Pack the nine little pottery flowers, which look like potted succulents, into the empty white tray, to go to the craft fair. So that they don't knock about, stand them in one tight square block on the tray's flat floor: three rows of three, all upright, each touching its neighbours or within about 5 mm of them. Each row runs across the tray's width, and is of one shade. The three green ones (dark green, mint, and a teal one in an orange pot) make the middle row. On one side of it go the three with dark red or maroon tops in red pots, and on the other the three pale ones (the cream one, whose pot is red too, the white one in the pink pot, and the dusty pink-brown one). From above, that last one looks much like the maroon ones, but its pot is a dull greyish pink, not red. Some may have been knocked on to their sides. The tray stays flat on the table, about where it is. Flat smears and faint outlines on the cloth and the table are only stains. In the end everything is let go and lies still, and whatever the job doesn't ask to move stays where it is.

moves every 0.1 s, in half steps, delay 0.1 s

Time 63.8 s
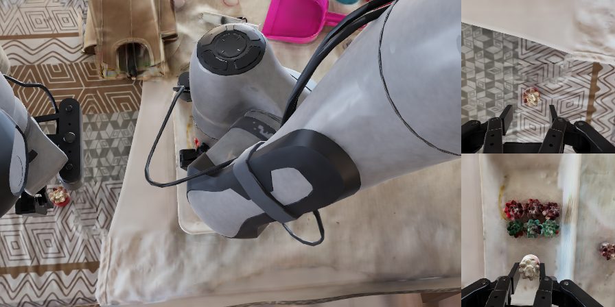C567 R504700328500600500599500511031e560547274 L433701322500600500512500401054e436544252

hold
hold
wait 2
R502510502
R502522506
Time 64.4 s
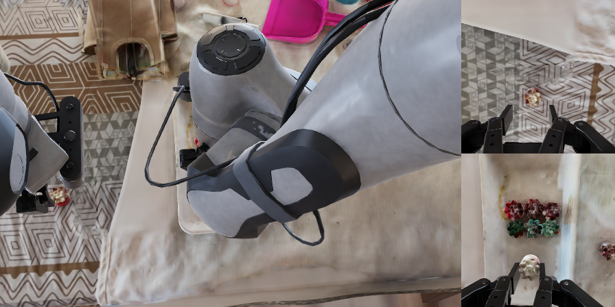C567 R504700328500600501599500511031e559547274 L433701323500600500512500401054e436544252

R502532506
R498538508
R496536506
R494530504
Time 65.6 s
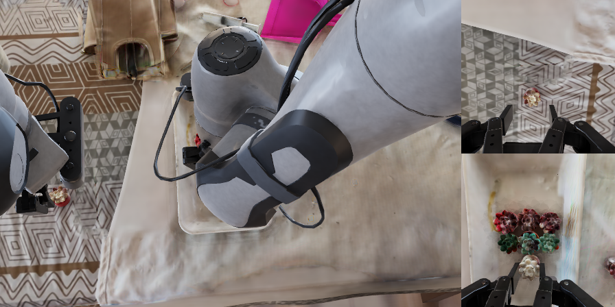C567 R504708333501600500599499511031e557551284 L433701323500600499512499401054e436544252

R496502506
R496502504
R498502502
hold
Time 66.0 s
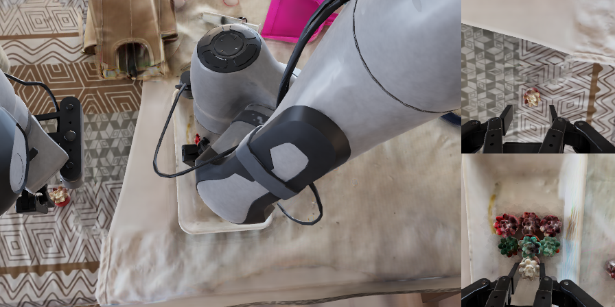C567 R504708334501600500599499511031e557551285 L433701323500600499512499401054e436544252

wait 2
R498502502500500502514
R498502502500500502514
R498502500500500500514
R500502500500500500507
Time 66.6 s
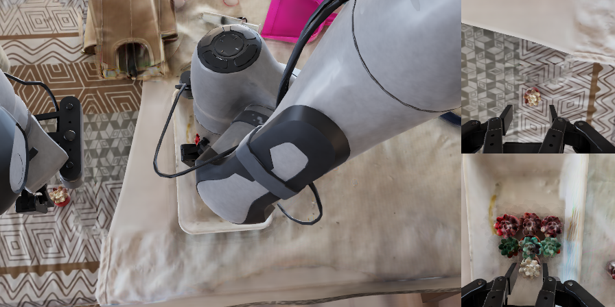C567 R504708334500600500599500511042e557552285 L433701323500600499512499401054e436544252

R500500498
R500500496
R505492486
R511486477
R513474475
R514462471
R513448473
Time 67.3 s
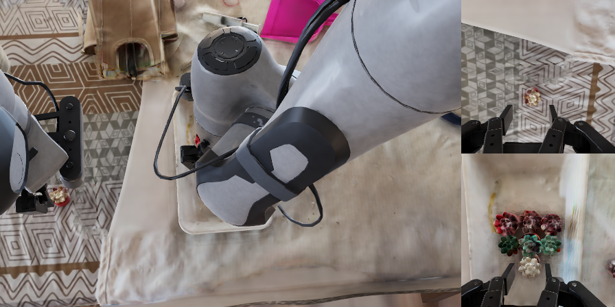C567 R504708333500600500599500511045e557551284 L433701323500600499512499401054e436544252

R517440475
R543436480
R567436486498496498500
R593446491498494498510
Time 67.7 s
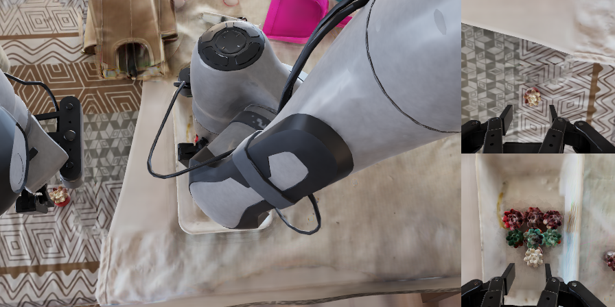C567 R504702332499600500600501510045e559548278 L433701323500600499512499401054e436544252

R609456492498492498510
R615464490500490496507
R617476490500490498500
R611484490500492498500
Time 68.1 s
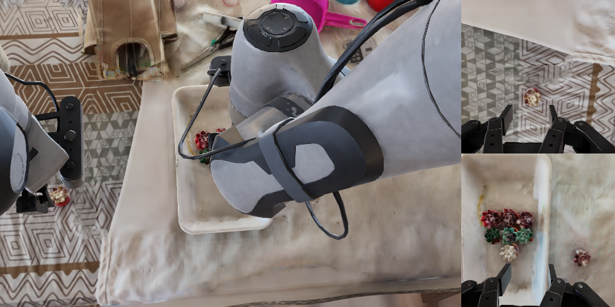C567 R517698333499600500599501512055e563545270 L433701323500600499512499401054e436544252

R599488489498492498500
R579490488500494500500
R563494489
R551498489
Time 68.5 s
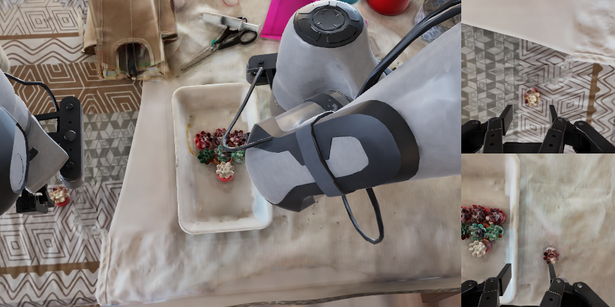C567 R530697334501600500599499515054e566544266 L433701323500600499512499401054e436544252

R543502490
R538502492500496502500
R534502492
R526500493
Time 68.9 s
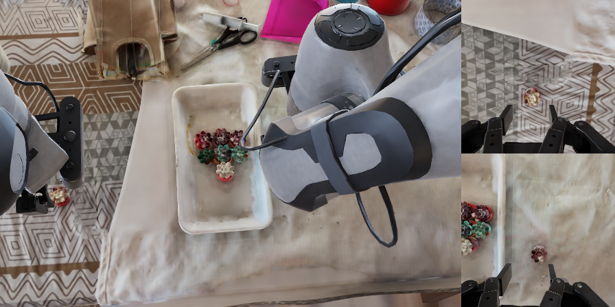C567 R535699334501600500599499516054e567544266 L433701323500600499512499401054e436544252

R518504493
R514508493
R514514493
R514514493
